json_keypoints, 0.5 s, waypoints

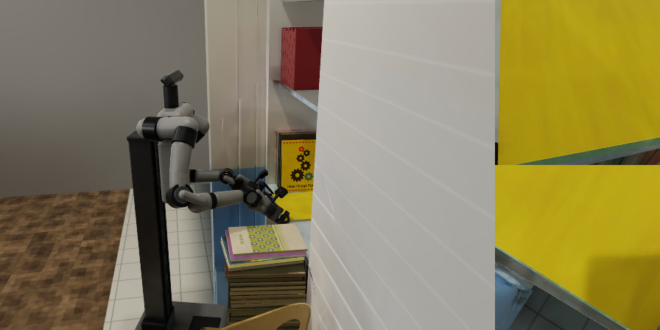R 455 -21 19, 46 63 -63, 74 -66 -13, 89. L 404 183 14, 90 4 -44, 7 -100 5, 90. Camera 523 -1743 883, -12 93 -34, 99 12 0
{"right": {"points": [400.3, -97.2, 93.6, 414.8, 15.0, 25.8, 495.5, -57.5, 11.4]}, "left": {"points": [296.0, 177.4, 66.8, 407.8, 127.8, 17.2, 399.7, 237.3, 11.2]}}

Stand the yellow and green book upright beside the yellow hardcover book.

{"right": {"points": [360.1, -100.8, 91.3, 370.9, 13.9, 26.7, 453.1, -56.9, 8.4]}, "left": {"points": [254.5, 160.6, 62.6, 366.3, 108.5, 15.6, 360.2, 218.0, 8.2]}}
